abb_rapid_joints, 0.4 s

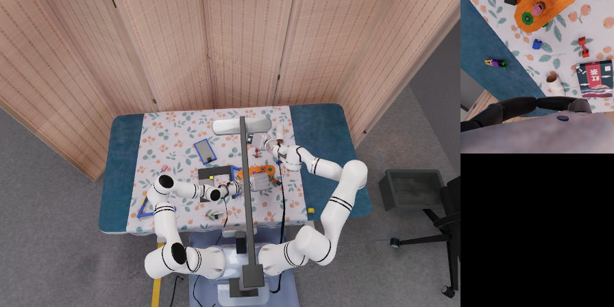R joints 61 -61 46 -98 50 33 186, 507 -163 240, 17 -44 -88, 56 78 -28, 0, tips -5 102 108, -21 104 142, -26 82 95, -39 82 75, -56 86 66. L joints -78 -94 -23 -89 44 18 87, 352 -110 116, 1 -1 -100, 10 -99 1, 15, tips 14 96 111, 38 118 138, 39 81 90, 54 82 79, 65 87 60. Camera -110 31 1359, 46 -1 -89, -7 -100 -2
T_ROB_R: MoveAbsJ [61.2,-60.7,45.9,-97.9,49.6,33.5,186.4], vmax, fine, tool0;
T_ROB_R: g_MoveTo 0.0;
T_ROB_R: Set_thumb [-4.9,101.8,108.0];
T_ROB_R: Set_index [-20.6,104.4,141.7];
T_ROB_R: Set_middle [-26.5,81.8,94.8];
T_ROB_R: Set_ring [-39.4,82.2,75.4];
T_ROB_R: Set_little [-56.5,86.4,66.4];
T_ROB_L: MoveAbsJ [-78.1,-93.8,-23.1,-89.0,44.3,18.0,86.5], vmax, fine, tool0;
T_ROB_L: g_MoveTo 14.7;
T_ROB_L: Set_thumb [13.7,95.6,110.8];
T_ROB_L: Set_index [37.7,117.8,137.8];
T_ROB_L: Set_middle [38.9,81.3,89.9];
T_ROB_L: Set_ring [54.2,82.1,78.7];
T_ROB_L: Set_little [65.0,87.1,60.2];

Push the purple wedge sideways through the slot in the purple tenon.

T_ROB_R: MoveAbsJ [79.3,-70.0,42.4,-79.3,67.5,49.4,186.6], vmax, fine, tool0;
T_ROB_L: MoveAbsJ [-78.0,-94.0,-23.1,-89.0,44.3,18.0,86.5], vmax, fine, tool0;
T_ROB_L: g_MoveTo 0.0;
T_ROB_L: Set_thumb [13.8,95.6,111.0];
T_ROB_L: Set_ring [54.2,82.1,78.6];
